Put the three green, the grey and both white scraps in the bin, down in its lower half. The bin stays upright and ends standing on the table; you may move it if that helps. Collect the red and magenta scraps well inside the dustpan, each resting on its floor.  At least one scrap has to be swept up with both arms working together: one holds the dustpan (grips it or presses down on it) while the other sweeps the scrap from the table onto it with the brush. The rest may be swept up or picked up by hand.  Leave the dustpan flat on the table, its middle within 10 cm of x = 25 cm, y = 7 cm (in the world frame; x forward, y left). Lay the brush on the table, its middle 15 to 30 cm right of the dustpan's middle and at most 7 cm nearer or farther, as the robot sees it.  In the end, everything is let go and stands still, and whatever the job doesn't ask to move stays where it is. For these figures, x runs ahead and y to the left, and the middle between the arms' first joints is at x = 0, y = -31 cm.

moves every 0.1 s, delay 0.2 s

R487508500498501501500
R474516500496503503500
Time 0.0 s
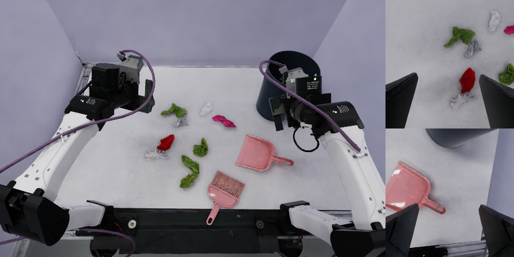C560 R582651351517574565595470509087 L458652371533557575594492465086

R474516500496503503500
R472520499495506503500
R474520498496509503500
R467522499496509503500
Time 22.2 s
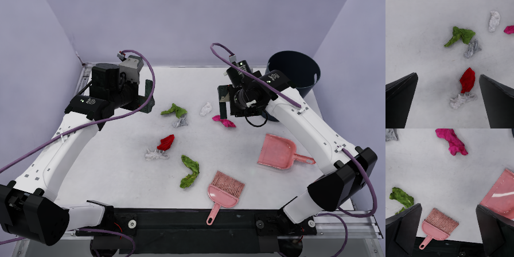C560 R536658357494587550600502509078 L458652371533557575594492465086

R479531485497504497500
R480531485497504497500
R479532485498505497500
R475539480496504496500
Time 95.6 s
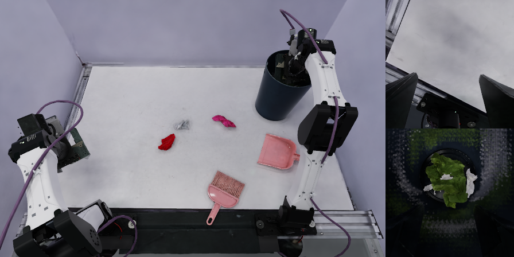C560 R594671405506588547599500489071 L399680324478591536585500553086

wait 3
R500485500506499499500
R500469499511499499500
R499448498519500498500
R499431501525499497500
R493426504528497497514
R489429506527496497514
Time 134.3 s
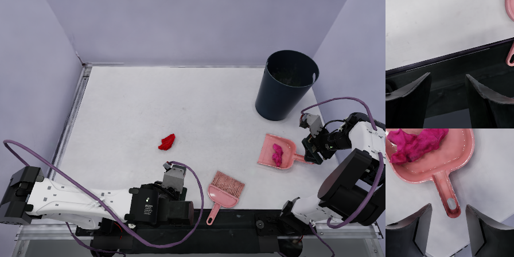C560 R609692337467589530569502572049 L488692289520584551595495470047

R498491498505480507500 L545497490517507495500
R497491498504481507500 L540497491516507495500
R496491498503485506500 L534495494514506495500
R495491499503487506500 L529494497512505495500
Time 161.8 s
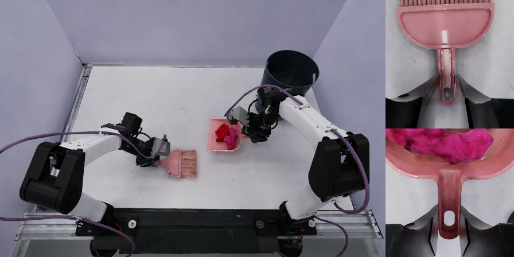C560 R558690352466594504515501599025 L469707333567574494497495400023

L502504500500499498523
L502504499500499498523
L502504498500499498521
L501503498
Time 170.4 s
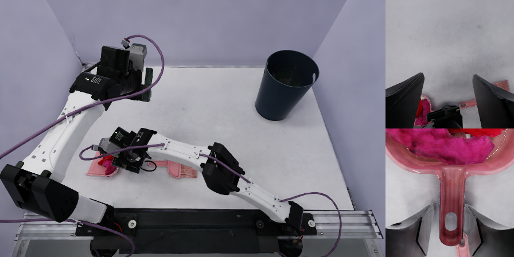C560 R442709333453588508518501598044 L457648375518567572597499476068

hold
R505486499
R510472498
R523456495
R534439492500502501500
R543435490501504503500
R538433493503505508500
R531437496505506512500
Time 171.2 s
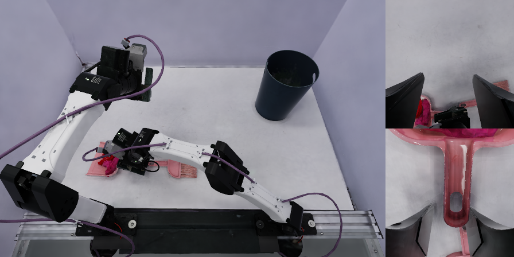C560 R453706329462592505518502598044 L457648375518567572597499476068

R523442499506506515500
R521449501506507516500
R522452501506507516500
R523453501506508516500
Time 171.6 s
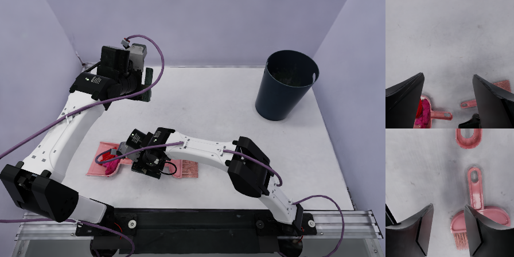C560 R469699323465594506522502597044 L457648375518567572597499476068

R523452502506508516500
R522453501506508516500
R524455501506508516500
R526458500506508515500
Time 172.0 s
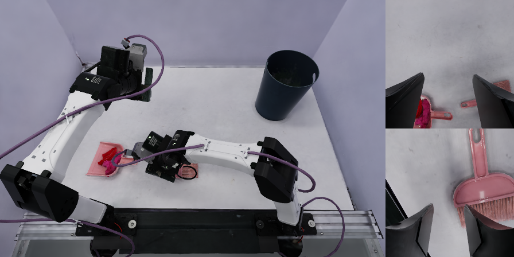C560 R482694319465593509528501596044 L457648375518567572597499476068

R527460499506507515500
R527461499506507514500
R528463498506507514500
R528465498506508513500
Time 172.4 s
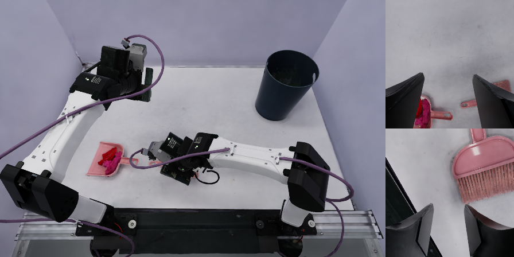C560 R495689316463592512534501594044 L457648375518567572597499476068

R531467497505508512500
R531469497505508511500
R531472496504507509500
R525476497503506508500
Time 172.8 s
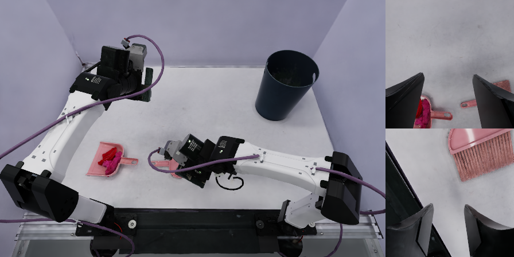C560 R506683313460590517539500592044 L457648375518567572597499476068

R520479498503505508500
R516483499503505507500
R515485499503504507500
R511484500503504508500
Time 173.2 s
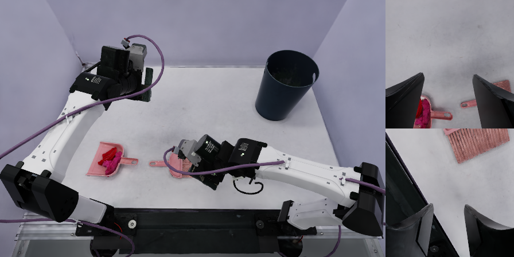C560 R514680311460590519543499590044 L457648375518567572597499476068

R509484501503503508500
R507484502503503508500
R506485502503503508500
R506486502503503508500
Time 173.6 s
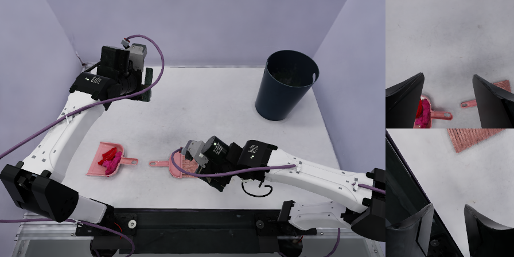C560 R518679310461590520545499589044 L457648375518567572597499476068

R506486501503503508500
R503486502504502508500
R500487503504502508500
R498488504504502508500
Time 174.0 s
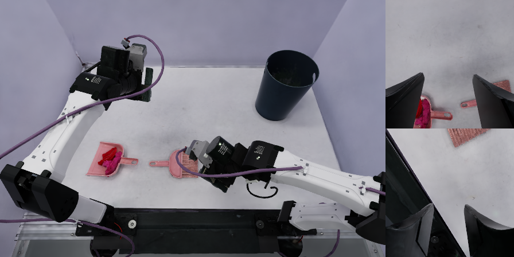C560 R521678309461590521546500589044 L457648375518567572597499476068

R497489504503502508500
R496488504503501508500
R496488504503501508500
R495488504503501507500
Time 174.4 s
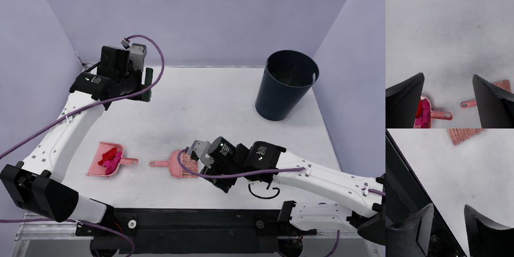C560 R521678309461590521546499589044 L457648375518567572597499476068

R494492503502501506500
R493496503501500504500
R494498502
R496499501
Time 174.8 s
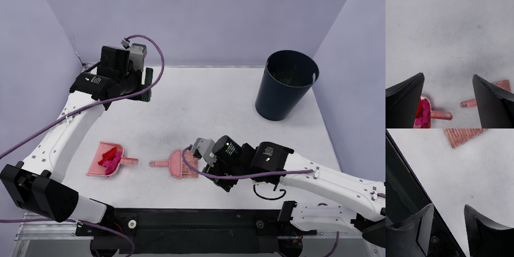C560 R521675310457587524547499588044 L457648375518567572597499476068

R498500500
hold
hold
hold
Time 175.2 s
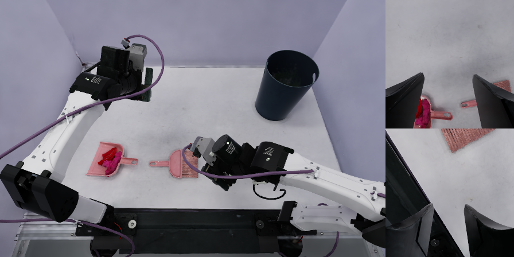C560 R520675311455586525548499588044 L457648375518567572597499476068

hold
hold
hold
hold
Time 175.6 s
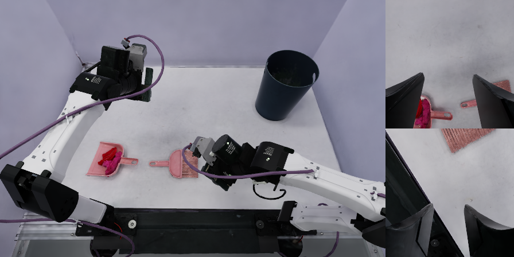C560 R520675311455586525548499588044 L457648375518567572597499476068

hold
hold
hold
hold
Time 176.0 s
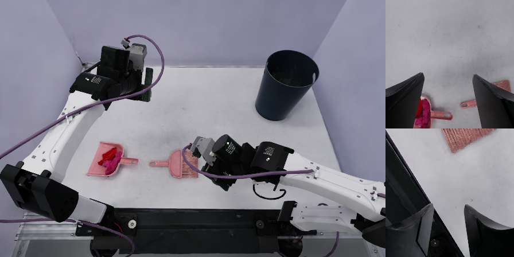C560 R520675311455586524547500588044 L457648375518567572597499476068

hold
hold
hold
hold
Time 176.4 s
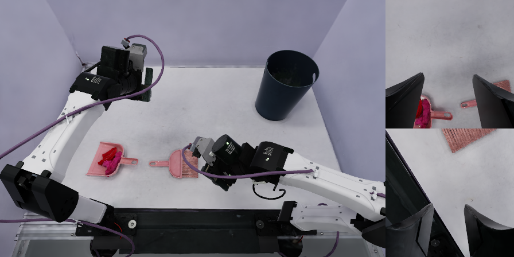C560 R520675311455586524547500588044 L457648375518567572597499476068

done
